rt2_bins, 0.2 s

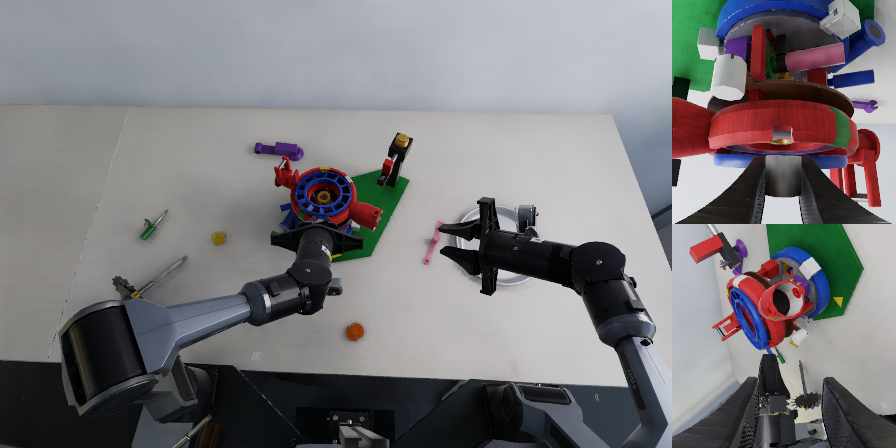R 253 -155 244, 41 71 -57, -67 -19 -71, 35. L 303 72 176, 76 0 -65, 0 100 0, 18. Camera -17 24 871, 42 2 -91, 5 -100 0

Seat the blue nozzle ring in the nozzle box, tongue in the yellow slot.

0 128 128 128 128 128 128 164 128 128 128 128 128 128 246
